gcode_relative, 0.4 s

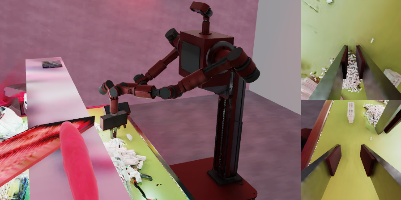R 481 -119 30, -8 64 -77, 99 13 -1, 35. L 553 -39 13, 3 -11 -99, -96 -29 0, 13. Camera 952 1673 878, -33 -88 -34, -94 35 0

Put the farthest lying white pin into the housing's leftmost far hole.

T1 G91 G1 X0.0 Y0.0 Z0.0 A0.0 B0.0 C0.0 S36.4
T2 G91 G1 X-0.2 Y0.0 Z0.1 A-0.1 B0.0 C0.0 S4.8
